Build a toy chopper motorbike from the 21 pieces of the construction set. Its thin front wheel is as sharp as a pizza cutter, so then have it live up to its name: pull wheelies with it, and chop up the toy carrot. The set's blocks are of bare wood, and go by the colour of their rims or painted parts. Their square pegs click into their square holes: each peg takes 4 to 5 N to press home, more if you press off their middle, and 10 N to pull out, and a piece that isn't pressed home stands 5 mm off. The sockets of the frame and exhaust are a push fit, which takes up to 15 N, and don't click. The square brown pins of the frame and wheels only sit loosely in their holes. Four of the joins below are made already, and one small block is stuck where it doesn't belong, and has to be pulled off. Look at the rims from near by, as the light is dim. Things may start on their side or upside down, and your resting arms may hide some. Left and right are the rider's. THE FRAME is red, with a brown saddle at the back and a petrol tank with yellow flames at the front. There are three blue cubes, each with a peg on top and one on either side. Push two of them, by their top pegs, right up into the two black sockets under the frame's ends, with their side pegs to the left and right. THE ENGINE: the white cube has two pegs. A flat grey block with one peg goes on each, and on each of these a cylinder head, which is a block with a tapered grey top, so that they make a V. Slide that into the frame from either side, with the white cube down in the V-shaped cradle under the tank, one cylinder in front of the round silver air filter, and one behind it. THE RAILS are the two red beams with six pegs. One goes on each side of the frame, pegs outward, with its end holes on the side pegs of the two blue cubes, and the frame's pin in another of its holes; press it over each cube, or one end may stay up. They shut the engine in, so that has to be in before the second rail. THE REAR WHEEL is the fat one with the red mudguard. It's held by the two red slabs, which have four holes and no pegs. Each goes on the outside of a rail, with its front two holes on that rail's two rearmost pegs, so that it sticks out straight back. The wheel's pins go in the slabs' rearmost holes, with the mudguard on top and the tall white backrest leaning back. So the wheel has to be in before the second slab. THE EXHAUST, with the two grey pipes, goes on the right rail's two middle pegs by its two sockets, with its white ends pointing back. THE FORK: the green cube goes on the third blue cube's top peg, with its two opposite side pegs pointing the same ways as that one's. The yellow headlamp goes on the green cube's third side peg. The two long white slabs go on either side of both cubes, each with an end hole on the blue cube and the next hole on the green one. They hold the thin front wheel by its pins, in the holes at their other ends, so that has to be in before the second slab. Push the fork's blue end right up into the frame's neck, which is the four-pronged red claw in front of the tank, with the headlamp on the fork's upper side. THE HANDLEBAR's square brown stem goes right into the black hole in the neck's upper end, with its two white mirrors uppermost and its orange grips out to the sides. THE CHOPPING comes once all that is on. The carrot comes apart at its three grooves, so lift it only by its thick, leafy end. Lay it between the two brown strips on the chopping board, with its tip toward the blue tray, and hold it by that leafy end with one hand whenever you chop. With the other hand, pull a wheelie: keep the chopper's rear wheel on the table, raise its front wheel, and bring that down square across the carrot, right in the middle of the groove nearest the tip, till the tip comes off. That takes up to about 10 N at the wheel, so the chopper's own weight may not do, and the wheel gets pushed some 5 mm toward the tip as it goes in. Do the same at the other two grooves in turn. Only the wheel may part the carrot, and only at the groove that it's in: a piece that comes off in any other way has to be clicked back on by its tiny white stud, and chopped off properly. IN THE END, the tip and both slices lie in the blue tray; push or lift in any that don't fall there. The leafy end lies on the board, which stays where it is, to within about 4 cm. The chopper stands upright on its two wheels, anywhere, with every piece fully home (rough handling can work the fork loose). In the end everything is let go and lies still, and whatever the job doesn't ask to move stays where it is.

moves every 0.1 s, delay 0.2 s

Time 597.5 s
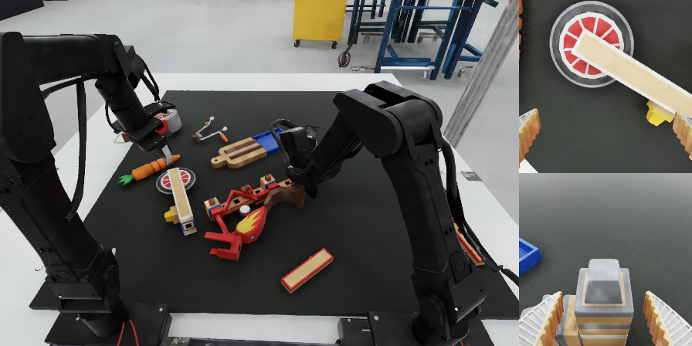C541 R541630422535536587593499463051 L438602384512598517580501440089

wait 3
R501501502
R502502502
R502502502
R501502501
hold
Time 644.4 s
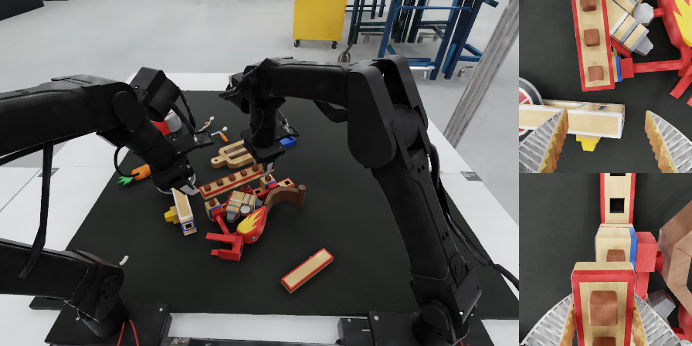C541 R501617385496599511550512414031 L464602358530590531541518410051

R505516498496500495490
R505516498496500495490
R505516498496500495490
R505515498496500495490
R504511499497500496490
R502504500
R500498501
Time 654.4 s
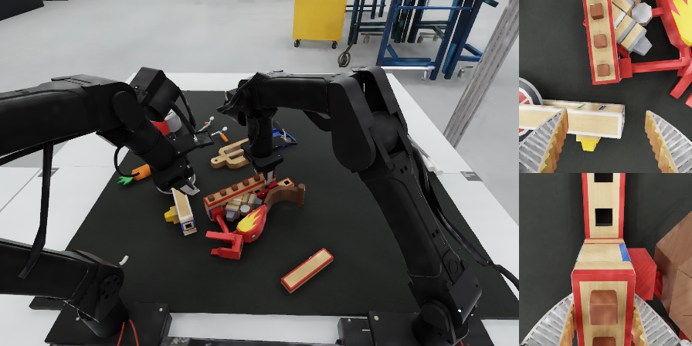C541 R502625385503600505551502414031 L464602358530590531541518410051

R500536499496500498490
R500500500500500500490
hold
R500500500
R499499501
R500499501
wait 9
R499499501500500500518 L495502507501499501500
R500499501500500500518 L490503515503498502500
R499495501500500500516 L479506534507496504495
R499492500 L470507549511495506495
R499482499 L461509564514494508495
R499471498500499500500 L456508571517494510500
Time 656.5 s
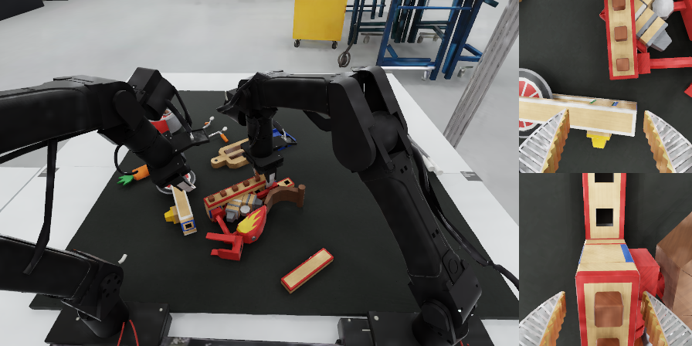C541 R502625385503600505551502414048 L458604365525590535546520413047

R505461495500493501500 L454506577518493512500
R512458490499486502500 L453502580520493513500
R524461483500474503500 L452499582520492514494
R531457479502463507500 L449499582520491515494
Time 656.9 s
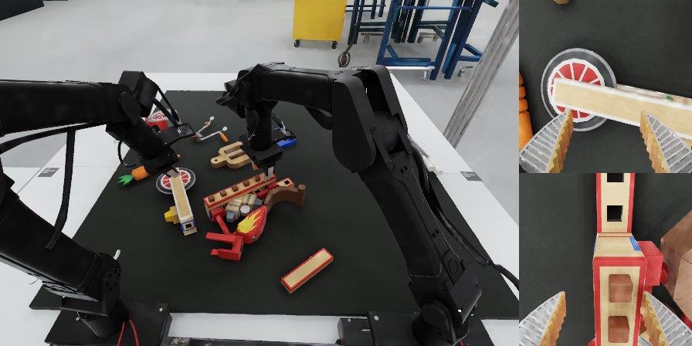C541 R502620386503600506554503416048 L445611385515588545552532421045

R536457481505456510500 L448499582519490516494
R532461489509451514500 L447499581518489517500
R528467491512448514492 L446499580517487517500
R525471490514445513492 L445498579517486517500
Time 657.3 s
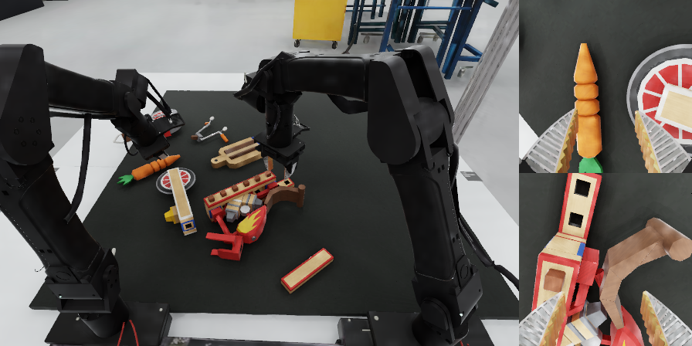C541 R515612378499600505579504439048 L431615408500582557555548431036

R523470491518445512494 L444499578515485518500
R522469492520444511500 L443499576514484518500
R522469492523445509500 L444499571513484517500
R522469493524445508500 L446500564511484517500
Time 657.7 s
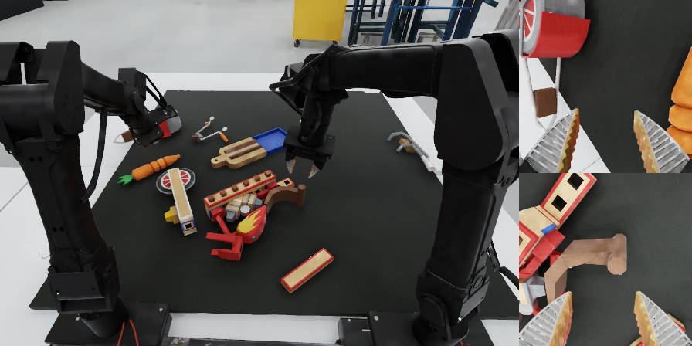C541 R526608372489599509597513477039 L418618430484575565556561443036

R523470492526446506500 L456499547508486514500
R523470492528446504500 L466499533506489512500
R521471491529448502500 L478498516504492509500
R518471492529450501500 L485497508503494507500
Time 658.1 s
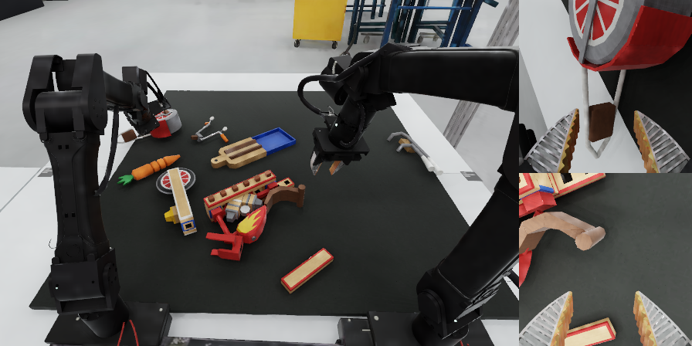C541 R539603367478596519594515532039 L404620451467565568554573457036

R511475495525459501500 L489497504502496505500
R505478497521467501500 L490497503502496504500
R497483500515477503500 L491498503502497504500
R494484502511484504500 L491499503502497504500
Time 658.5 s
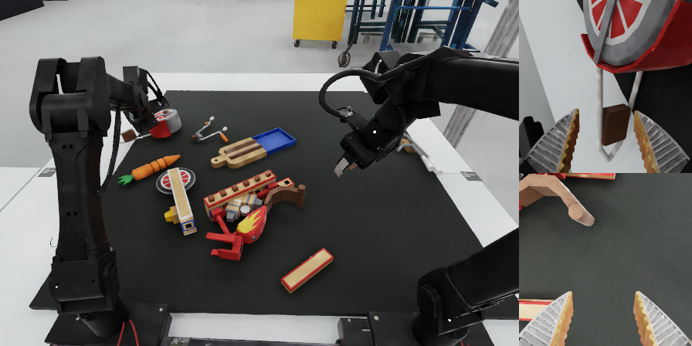C541 R547599364472592527575503566039 L403620452464564568553574459036

R492485503509490505500 L491499503502497504500
R492485504507493505500 L492499503502497504500
R493485504507495506500 L492500502502496504500
R493485504506496506500 L492500502501496504500
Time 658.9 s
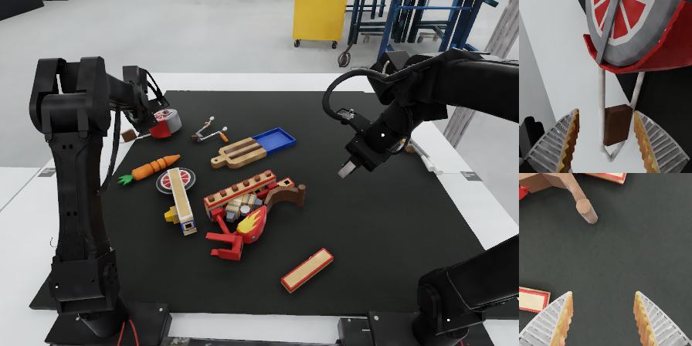C541 R547599363470591528568500574039 L402620452464563569552575459036

R493485504506497506500 L492500502501497504500
R493485504506497506500 L492500502501497503500
R493485504506497506500 L493500502501497503500
R493485504506497506500 L493500502501497503500
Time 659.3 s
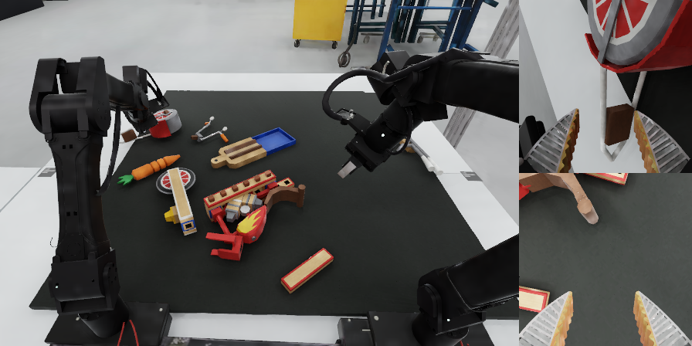C541 R547599363470591528567499574039 L402620452463563569552575459036

R493485504506497506500 L493501502501497503500
R493485504506497506500 L493500502501497503500
R494486503506498505500 L493500502501497503500
R496489503505498504500 L493500502501497503500
R498493502503499502500 L493500502501497503500
R499496502 L493500502501497503500
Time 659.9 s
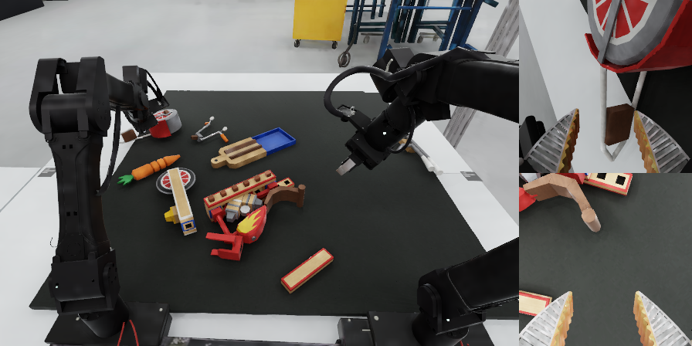C541 R546596364466589530566499575039 L402620452463563569552575459036

R499497502 L493501502501497503500
R499497502 L495501502501498502500
R499497502 L496500501
R499497502 L497498501
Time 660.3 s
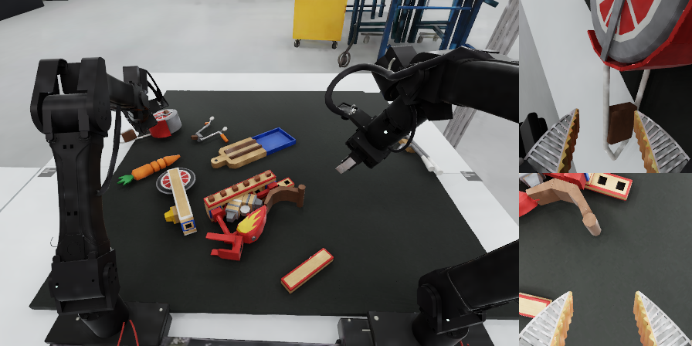C541 R545596364465589531565499576039 L401620452461562568552576460036

R499497502 L498498501
R499497502 L498498501
R499497502 L499498501
R499498502 L499498501
R499497502 L499498501
R499498502 L497500503
R500498502 L496502505
R500498501 L493508511
R500498501 L491514514500499501500
R500498501 L490519516
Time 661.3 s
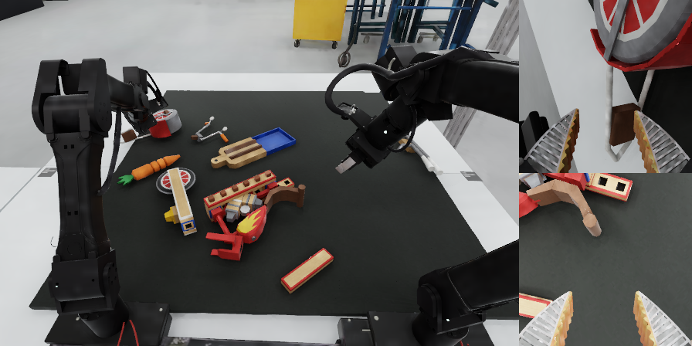C541 R545596364465588531565499576039 L400620454460561568552576461036

R500498501 L490519515
R500498501 L492513511
R500498501 L493509510499500501500
R500498501 L495508508
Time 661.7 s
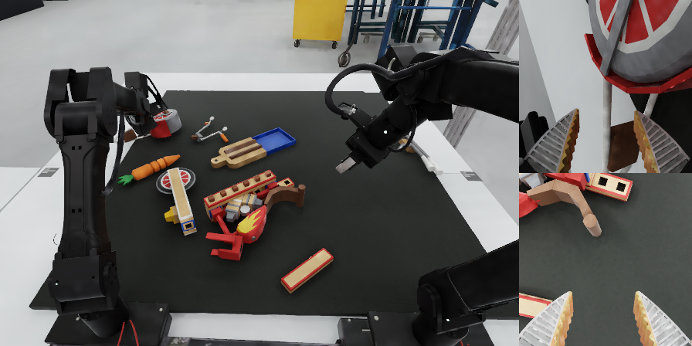C541 R545596364465588531565499576039 L397626459459561568552577462036

R500498501 L496509507
R500498501 L498511502
L497512501497500499500
L497511501497500499500
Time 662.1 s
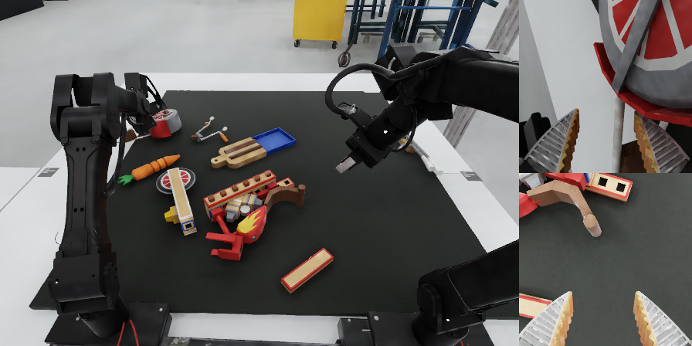C541 R545595364465588531565499576039 L395627463459560569551578463036

L497512502497500499500
L498513500496500499500
L499514499496501499500
L500512497496501499500
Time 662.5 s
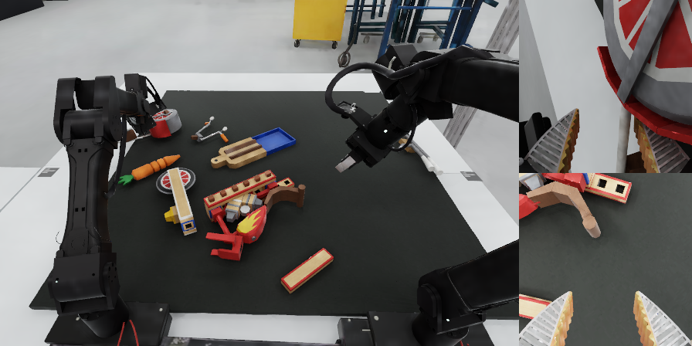C541 R545595364465588531565499576039 L394628465458559569551578464036

L500510496496501499500
L501508496496501499500
L502508497496501499500
L502508497496501499500
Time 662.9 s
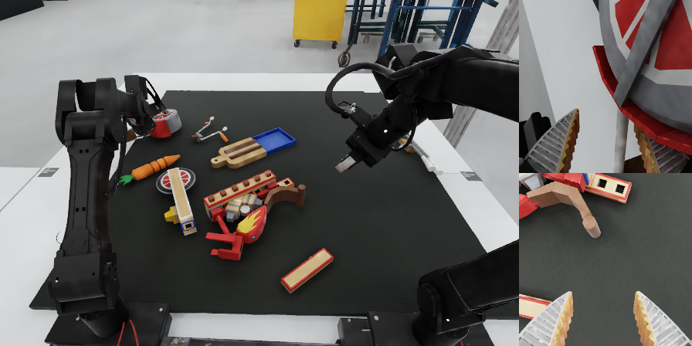C541 R545595364465588531565499576039 L393629465458559569551578464036

L502509496496501499500
L502510495496501499500
L502511495496501499500
L502511495496501499500
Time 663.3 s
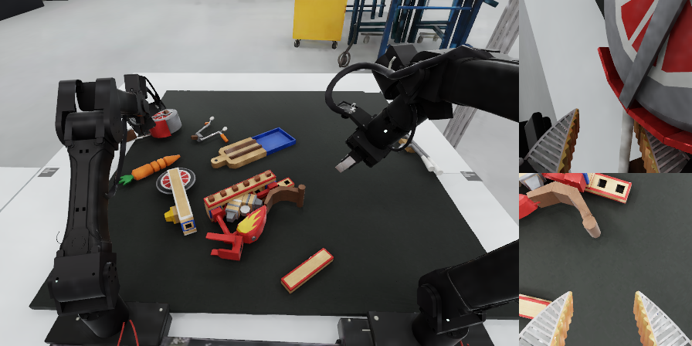C541 R545595364465588531565499576039 L393628465458559569550578464036

L503511495496501499500
L503511495496501499500
L502511495496501499500
L502511495496501499500
L503511495496501499500
L502511495496501499500
L502511495496501499500
L502511495496501499500
L502511495496501499500
L502511495496501499500
L502511495496501498500
L502510496497500498500
L502508497
L502505498
L502504498
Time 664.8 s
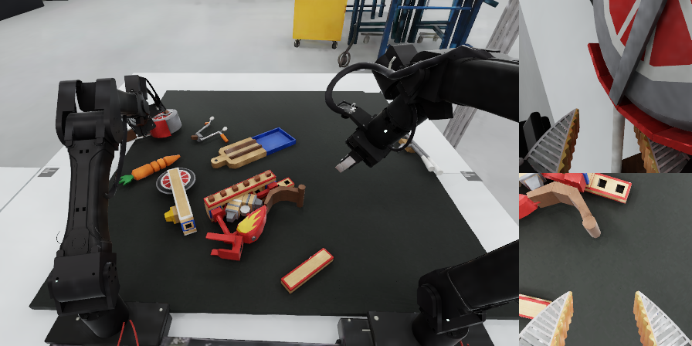C541 R545595364465588531565499576039 L393630464458561568551577462036

L502503499
L502503499
L502503499
L502503499
L502503499
L502503499
L502502499
L502503499
L503504498
L503503498500500499465
L502504498500500499465
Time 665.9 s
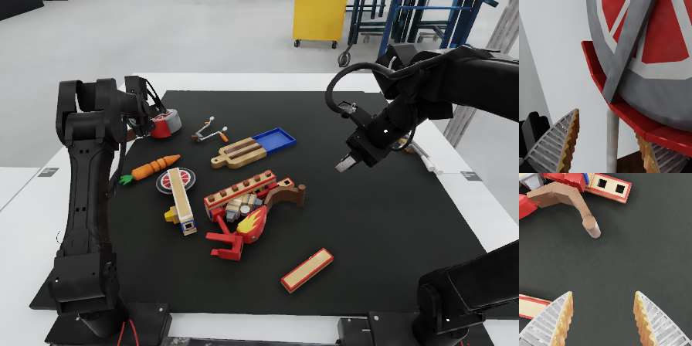C541 R545595364465588531565499576039 L393630464458561567551577461036

L503504499500500499487
L502502500500500499495
L503502500500500499495
L503502500500500499495
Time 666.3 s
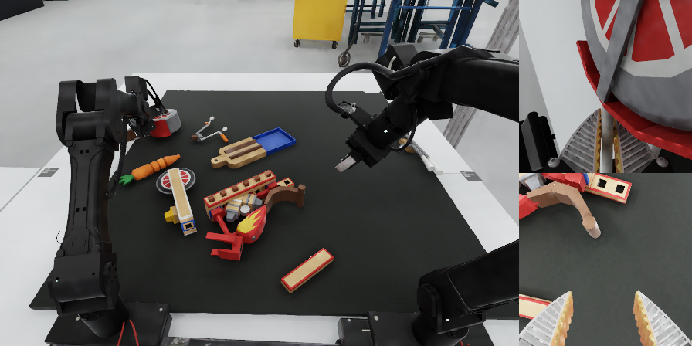C541 R545595364465588531565499576039 L393631464458562567551577461006

L502496499
L503489499
L504476495
L505462491
L505452488
L506443486
L505445492504501500495
L504448498507501500495
L503454502509500501495
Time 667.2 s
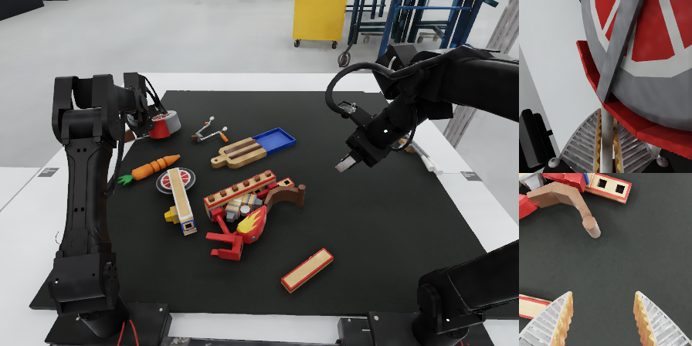C541 R545595364465588531565499576039 L394628459459567562551573455006

L503460503508500501495
L503460504508500501495
L503457505509501501495
L503456506510501501495
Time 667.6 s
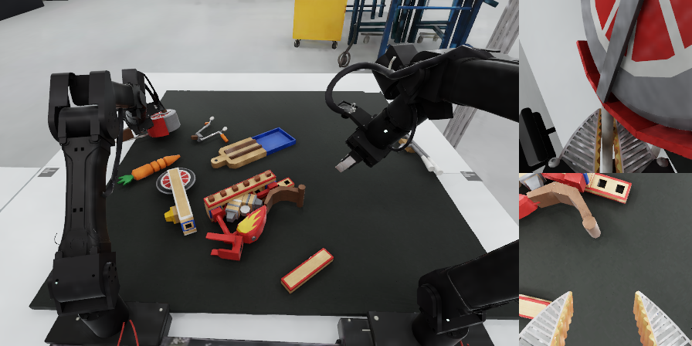C541 R545595364465588531565499576039 L394627458459568561552573455006

L503456506510501501495
L503456507510500501495
L503455507510500501495
L502455507510501501495
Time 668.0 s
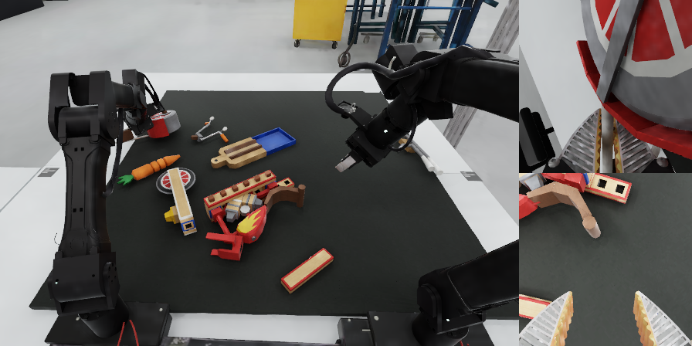C541 R545595364465588531565499576039 L394627458459568561552572454006

L503455507510501501495
L503455507510501501495
L502455507510500501495
L502455507510500501495
L502455507510501501495
L502455507511501501495
L503455508511500501495
L502455507511500501495
L502453508511500501495
L502453508511500501495
L503453508511501501495
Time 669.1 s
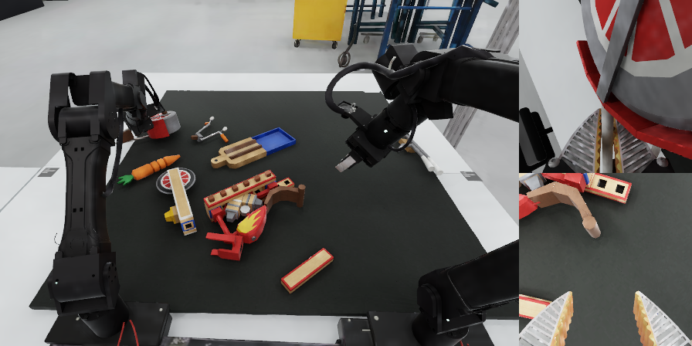C541 R545595364465588531565499576039 L394628458459568560552572454006

L502453508511500501495
L502453508511500501495
L502453508511500501495
L502453508511501501495
L502453508511501501495
L502456508511500501495
L502460507510500501495
L502464507509500501495
L502465507509500500495
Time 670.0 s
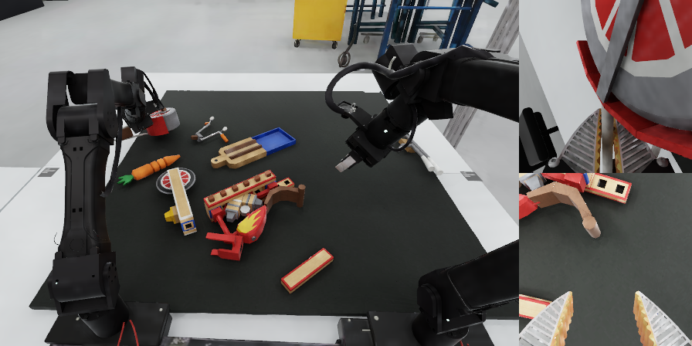C541 R545595364465588531565499576039 L394625458459567562551573455006

L502465507509500500495
L504460504509500500495
L505455500509500500495
L510443491509500500495
L514432483509500500495
L518423477509500500495
L519420473509500500495
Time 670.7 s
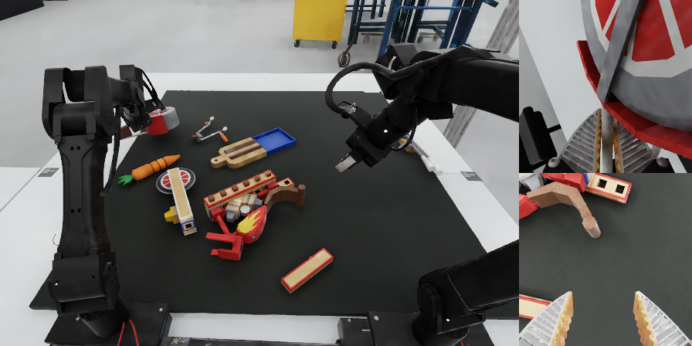C541 R545595364465588532565499576039 L395620454459567562551573455006

L527430472508501496495
L534443470507502492495
L544463470505503483495
L552477469504504476495
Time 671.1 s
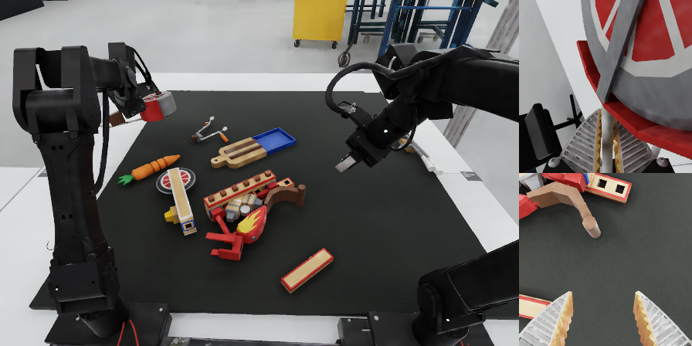C541 R545595364465588532565499576039 L399602446460565565552574458006

L560486471502505470495
L565489471501505466495
L568488471500504464495
L569488469498503463495
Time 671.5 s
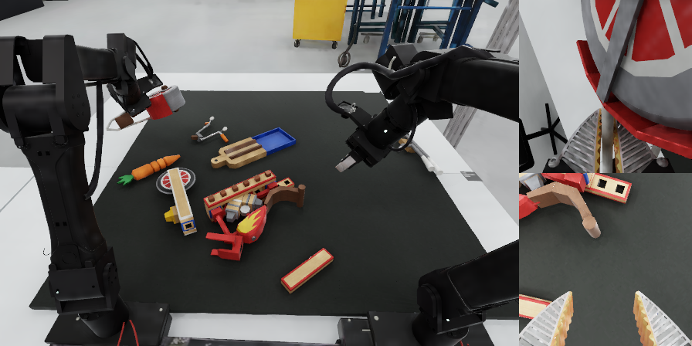C541 R545595364465588532565499576039 L412600436476573564566560455006

L569487468496502463495
L569487467494502463495
L569489466491501463495
L569489465489500464495
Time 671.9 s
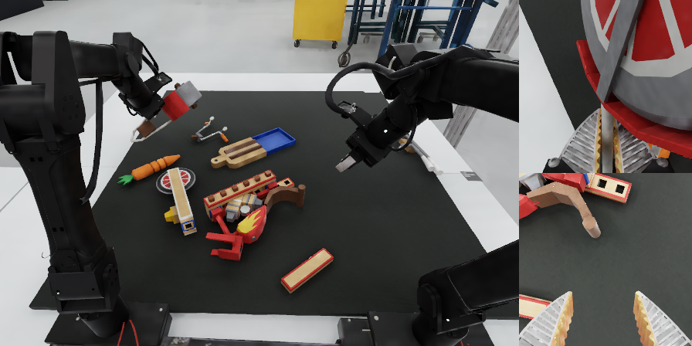C541 R545595364465588532565499576039 L429601427501581559581534452006

L569489464486500465495
L568489462484500465495
L567488461482499466495
L566487460481498467495
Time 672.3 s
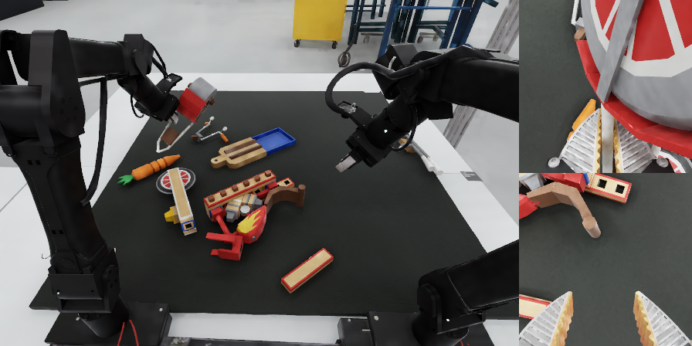C541 R545595364465588532565499576039 L446602419524584548588502452006

L566486459480498469495
L565486459478498470495
L564486458476498471495
L562486458474498472495
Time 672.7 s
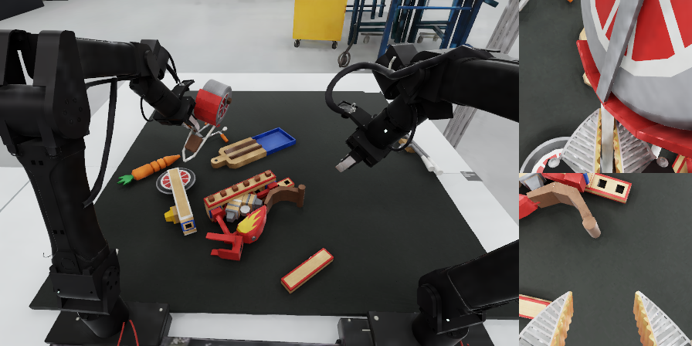C541 R545595364465588532565499576039 L460603411542584534587474458006

L561488459472498474495
L560490460471498475495
L560492461469499477495
L559495462468499478495
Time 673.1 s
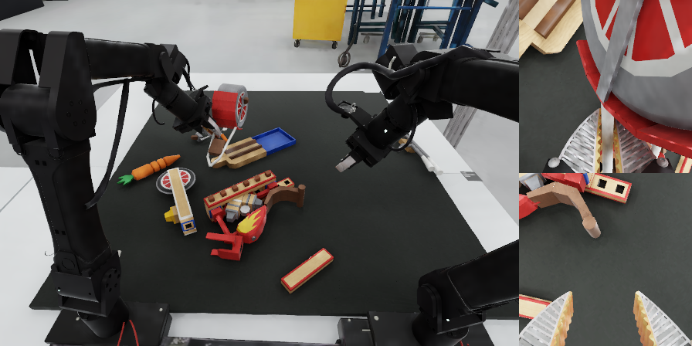C541 R545595364465588532565499576039 L477601400560578516579445473006

L558494462466499480495
L557490464466499480495
L556487465466499482495
L556486466466499483495
